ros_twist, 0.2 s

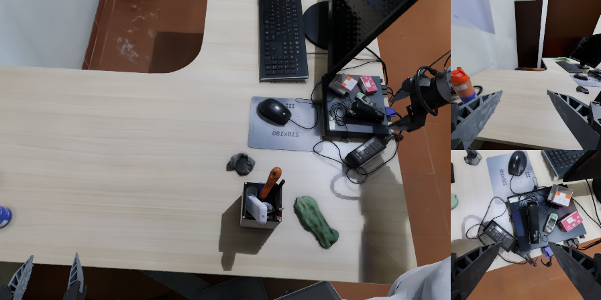R 358 -539 112, 23 28 -93, 78 -62 1, 82. L 251 302 201, 93 -25 -25, -26 -97 0, 83. Camera 104 10 836, 38 -13 -92, -32 -95 0

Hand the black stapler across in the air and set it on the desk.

right_twist: {linear: {x: 0.097, y: 0.020, z: -0.009}, angular: {x: -0.11, y: 0.12, z: 0.20}}
right_gripper: {position: 0.082}
left_twist: {linear: {x: 0.000, y: 0.000, z: 0.000}, angular: {x: 0.00, y: 0.00, z: 0.00}}
left_gripper: {position: 0.083}
